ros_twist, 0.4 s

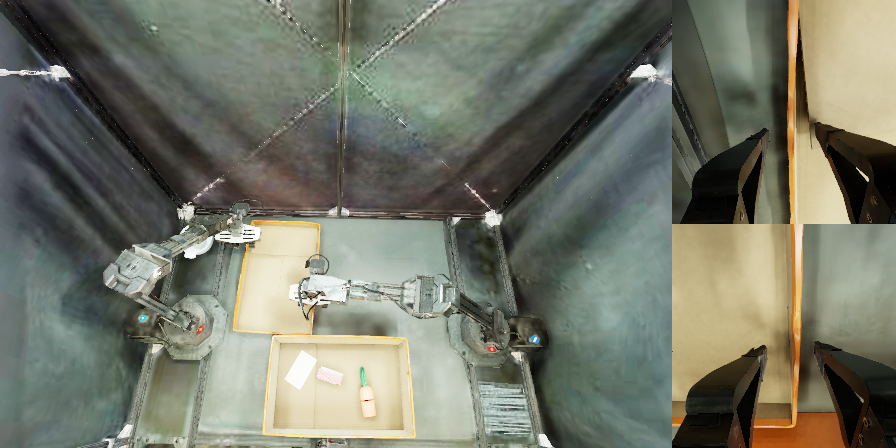R 82 82 33, 0 8 -100, -4 -100 -8, 39. L 280 333 36, 2 -8 -100, -1 -100 8, 39. Camera -167 4 1136, 45 1 -90, 2 -100 1

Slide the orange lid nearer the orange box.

right_twist: {linear: {x: 0.000, y: 0.001, z: -0.006}, angular: {x: -0.01, y: 0.00, z: 0.01}}
right_gripper: {position: 0.000}
left_twist: {linear: {x: 0.000, y: 0.001, z: -0.006}, angular: {x: -0.01, y: -0.01, z: 0.00}}
left_gripper: {position: 0.000}
